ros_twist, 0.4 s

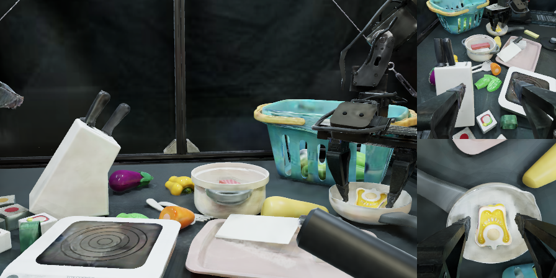R 87 -247 30, -5 5 -100, 67 74 0, 53. L 82 225 180, 17 -94 -28, -98 -20 8, 58. Camera -494 49 247, 97 -11 -21, -12 -99 0

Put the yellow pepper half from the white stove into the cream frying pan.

right_twist: {linear: {x: -0.001, y: 0.000, z: 0.035}, angular: {x: 0.00, y: 0.00, z: 0.00}}
right_gripper: {position: 0.054}
left_twist: {linear: {x: 0.000, y: 0.000, z: 0.000}, angular: {x: 0.00, y: 0.00, z: 0.00}}
left_gripper: {position: 0.058}
